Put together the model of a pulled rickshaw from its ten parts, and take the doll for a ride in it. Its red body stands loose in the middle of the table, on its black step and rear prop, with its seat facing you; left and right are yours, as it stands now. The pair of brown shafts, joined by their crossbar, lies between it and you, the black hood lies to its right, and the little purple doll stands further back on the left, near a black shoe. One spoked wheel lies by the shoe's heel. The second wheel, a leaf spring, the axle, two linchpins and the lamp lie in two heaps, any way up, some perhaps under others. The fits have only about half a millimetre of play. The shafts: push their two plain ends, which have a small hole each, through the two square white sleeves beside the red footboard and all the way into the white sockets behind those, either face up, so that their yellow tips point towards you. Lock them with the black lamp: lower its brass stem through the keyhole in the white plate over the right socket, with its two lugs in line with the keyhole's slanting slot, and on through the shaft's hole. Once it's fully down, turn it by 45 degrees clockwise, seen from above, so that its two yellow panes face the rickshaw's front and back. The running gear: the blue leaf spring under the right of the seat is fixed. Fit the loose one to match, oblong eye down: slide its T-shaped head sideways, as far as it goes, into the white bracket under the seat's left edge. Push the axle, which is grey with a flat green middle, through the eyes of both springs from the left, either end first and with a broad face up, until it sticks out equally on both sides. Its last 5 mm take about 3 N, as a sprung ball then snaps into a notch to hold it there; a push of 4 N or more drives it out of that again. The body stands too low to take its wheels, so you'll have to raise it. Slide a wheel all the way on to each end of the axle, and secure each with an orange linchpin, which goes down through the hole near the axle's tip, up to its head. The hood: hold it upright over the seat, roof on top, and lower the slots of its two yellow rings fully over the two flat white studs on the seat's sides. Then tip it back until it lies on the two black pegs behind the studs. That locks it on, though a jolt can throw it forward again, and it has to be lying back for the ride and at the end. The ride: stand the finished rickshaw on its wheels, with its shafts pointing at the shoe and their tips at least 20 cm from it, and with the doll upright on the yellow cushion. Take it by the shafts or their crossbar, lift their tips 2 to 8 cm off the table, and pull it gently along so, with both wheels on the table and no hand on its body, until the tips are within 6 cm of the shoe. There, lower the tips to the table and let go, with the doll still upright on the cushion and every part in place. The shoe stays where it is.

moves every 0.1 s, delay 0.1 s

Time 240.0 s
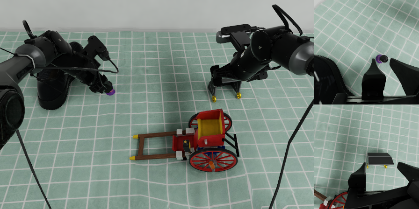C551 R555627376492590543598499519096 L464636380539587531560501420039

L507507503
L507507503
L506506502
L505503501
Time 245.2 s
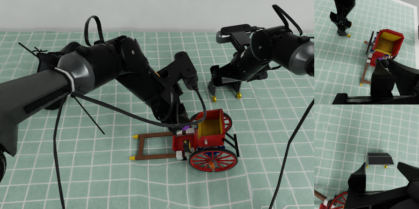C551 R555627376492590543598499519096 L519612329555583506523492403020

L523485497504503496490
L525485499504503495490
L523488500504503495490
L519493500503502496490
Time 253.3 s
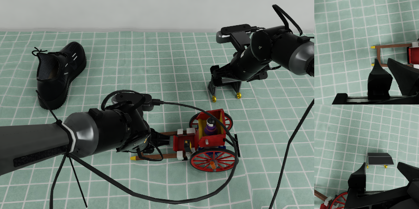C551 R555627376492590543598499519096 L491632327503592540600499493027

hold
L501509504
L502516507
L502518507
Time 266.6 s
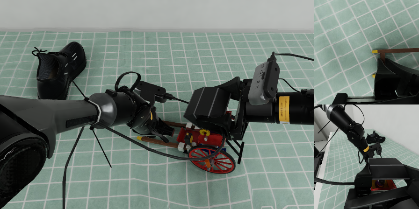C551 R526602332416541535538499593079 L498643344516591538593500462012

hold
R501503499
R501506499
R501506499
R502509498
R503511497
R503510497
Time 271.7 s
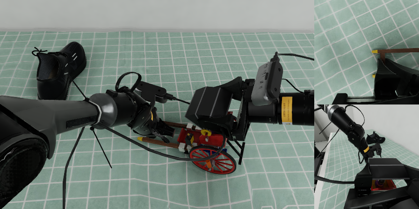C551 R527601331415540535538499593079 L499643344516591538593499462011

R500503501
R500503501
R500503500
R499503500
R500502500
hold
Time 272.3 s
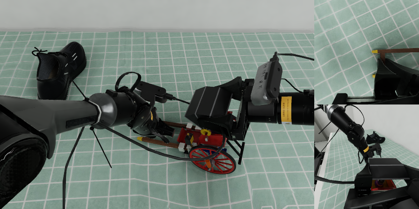C551 R527601331415540535538499593079 L498643344516591538593499462011

hold
hold
R499501500
R498501500
R498500501
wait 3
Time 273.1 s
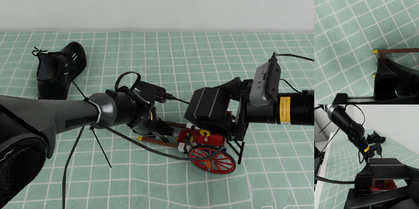C551 R526602331415540534537499593079 L498643344516591538593499462012

hold
R501503501
R502505501
R502507500
R503509499
R503510498
R503510498
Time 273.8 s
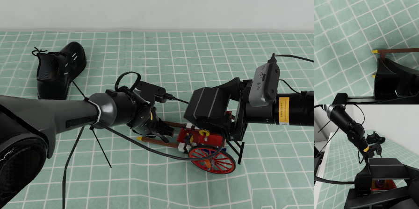C551 R526602332415540535537498593079 L498643344516591538593499462011

R503508498
R502506498
R502505498
R502505498
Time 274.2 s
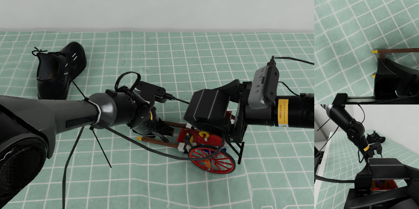C551 R526603332415540535537498593079 L498643344516591538593499462012

R502505498
R502505498
R502505498
R502505498
R502504498
R502504498
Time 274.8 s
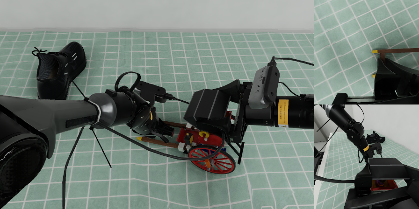C551 R526603332415539535538499592079 L498643344516591538593499462012

R501504499
R501504499
R501503499
R501503499
R501503499
R501503500
hold
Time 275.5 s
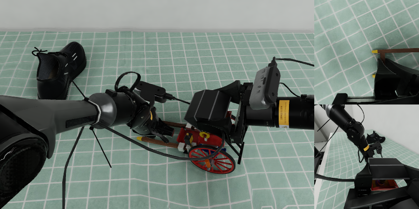C551 R527604331415540535538499593079 L498643344516591538593499462012

R499498501
R498493502
R498493502
R498493502
R498494502
R499496502
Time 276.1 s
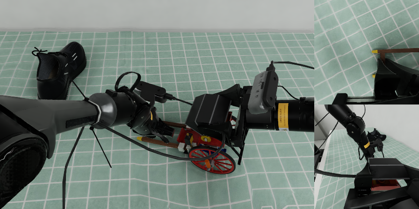C551 R527606331416542534537499593079 L498643344516591538593499462012

R499497501
R499499501
hold
hold
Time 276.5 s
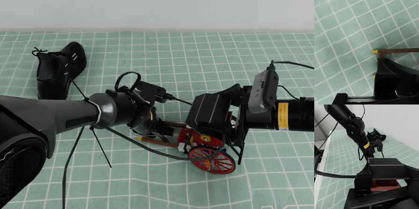C551 R527606331416541535538499593079 L498643344516591538593499462012

hold
hold
R500501500
R501503500
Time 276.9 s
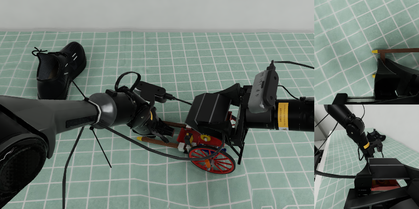C551 R527606331416541535538499593079 L498643344516591538593499462012

R501505500
R502507499
R502507499
R502507499
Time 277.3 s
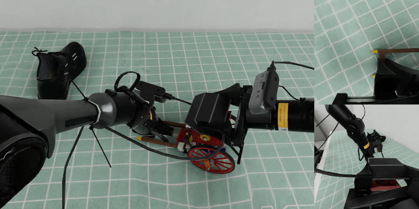C551 R527606331415540535537498593079 L498643344516591538593500463012

R502506499
R502505499
R502504500
R502503500
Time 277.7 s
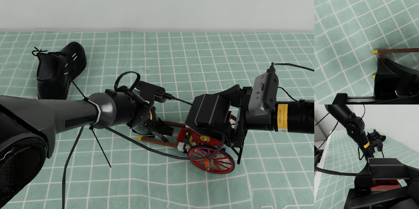C551 R527607331415540535537498593079 L498643344516591538593500463012

R502503500
R502503500
R501503499
R501503500
R501502500
R501502500
R501502500
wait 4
R499498500500500499509
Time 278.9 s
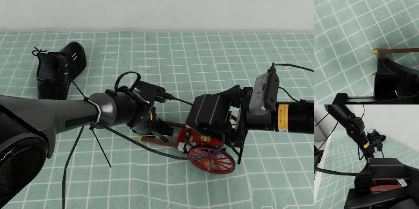C551 R528607331415540535538499593079 L498643344516591538593499462012

R498494500
R501494499
R504493498
R506493497
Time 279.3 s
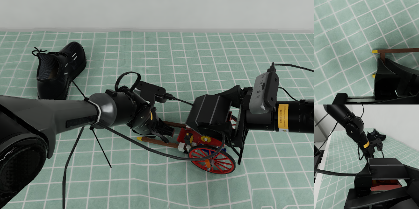C551 R528607331415540534538500593080 L498643344516591538593499462012

R508493496
R509493496 L497500501
R509494496 L496500501
R507494497 L496501501
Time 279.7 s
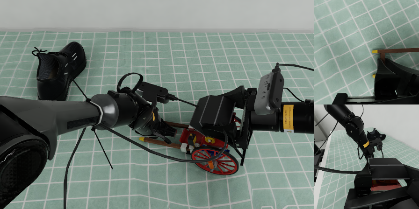C551 R530607330416541534538500593080 L500643343517591538592499462011

R507495496 L494501501
R508496496 L495501501
R507496496 L495501501
R507497496 L495501501
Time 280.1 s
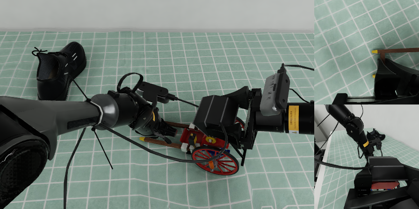C551 R532606330415540535538501592080 L500643343517591538592499462011

R508498495 L496501501
R506498496 L497501500
R504498497
R502497497
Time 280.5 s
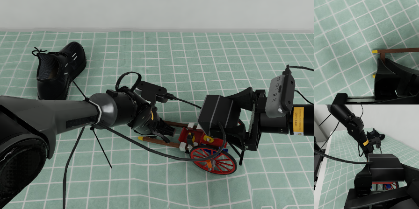C551 R534607329415540535538501592080 L499643344517591538592499462011

R502497497
R501497497
R501497498
R501497498
R500498498
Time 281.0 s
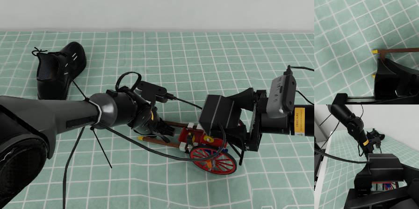C551 R534607329415540535538500592080 L499643344517591538592499462011

R500498499
R499498499
R499498500
R499498500
R499498500
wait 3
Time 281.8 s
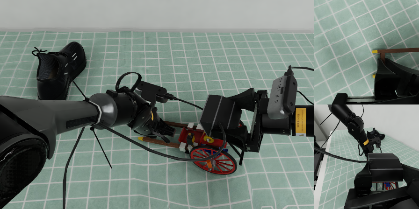C551 R534607328416541535538500592080 L499643344517591538593499462011

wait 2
L500500500500500500514
L500501500
L501500500500500500509
L504499500
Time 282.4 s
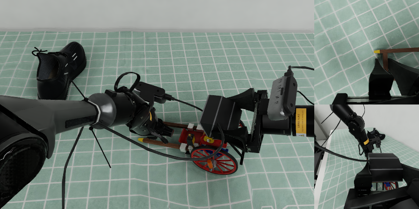C551 R534607328416541535537498593080 L498644344515592537593500462024

L504499500
L504499500
L503499500
L501486495500499499500
L498473489500497498500
L499473490498491496506
L503479494496484493506
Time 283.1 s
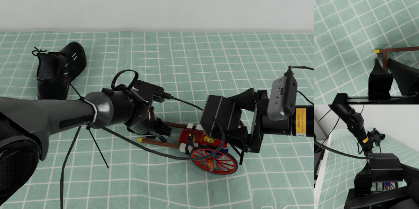C551 R534607328416541535537498593080 L497642343514592537593501463025

R500500500499500500514 L505489497496487493500
R501501500 L506492499498492495500
L507493500500497497500
L506492501501498497500
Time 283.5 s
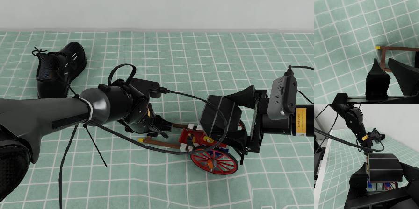C551 R534606328416541535537498593093 L496638341513593535597496474031

L506493501501499497500
L506493501
L506493501
R509497497 L504494501
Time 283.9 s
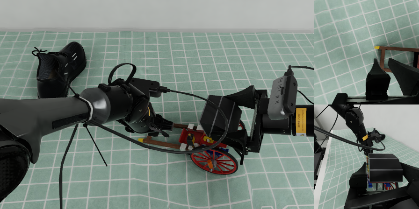C551 R534606328415541534537499593093 L497638341514593534597495476031

R517493493 L502497501
R523490490
R524489487
R524490485
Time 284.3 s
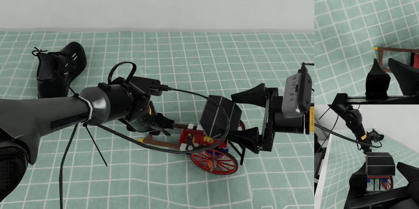C551 R539604328416541535538498593093 L497637341515592535597494476031

R524491485
R516495488 L501499501498493498506
R508499492 L502498501496486495506
R502502495 L503498500494480494508
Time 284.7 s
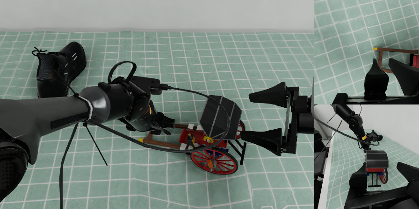C551 R547600324415540535538498593093 L498636341515592536598492479035

R501503496 L502500497492479494506
R500503497 L502502496491478494508
R500503497 L501504496491478494506
R500502497 L501505495491478494508
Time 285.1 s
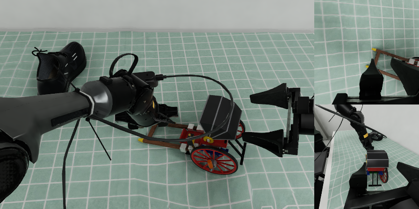C551 R547600324415540535537498593093 L499633342515593534598483503045

R500501498 L501505495490478495506
L502505495490478495508
L502505495490478495506
L502505494490478495508
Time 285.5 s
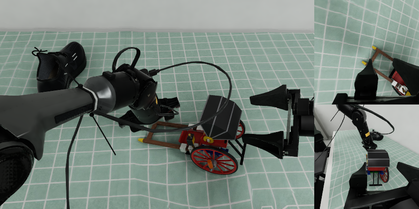C551 R547600323415540535537499593093 L500632342515594531593476529056

L502505494490478495506
L502505494490478496509
L502505494490478496506
L502505493490478496508
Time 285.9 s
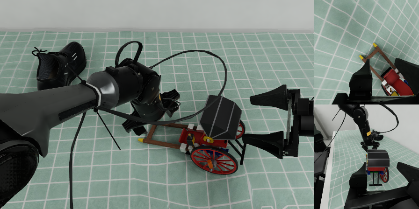C551 R547600323415540535537499593093 L502631341515595527581473552067

L501504493490478496506
L502504493490478496509
L502504493490478497506
L502504493490478497508
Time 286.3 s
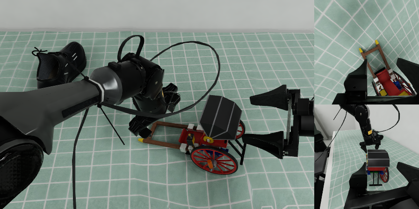C551 R547600323415540535537499593093 L503629341515596523563473573078

L502504492489477497506
L502504492489477497509
L502504492489478497506
L501506493492485499500
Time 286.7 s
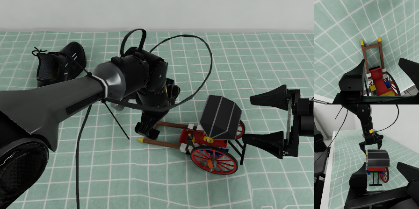C551 R547600323415540535537499593093 L505627340516597520541475588089

L499508494494492501500
L498509495496497502500
L497509495497500503500
L498508495497500502500
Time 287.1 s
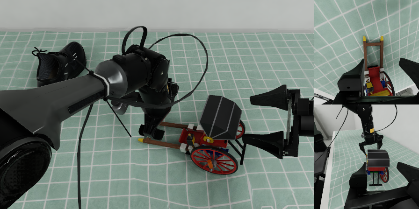C551 R547600323415540535537499593093 L506627339516597518531478592090

L497508496497500502500
L497507497497500502500
L498505498
L499502499
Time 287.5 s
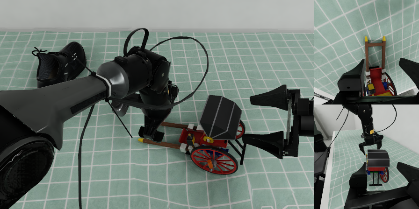C551 R547600323415540535537499593093 L505629338514598516532481593090

hold
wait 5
L502510499
L504519499
L504521499499501500500
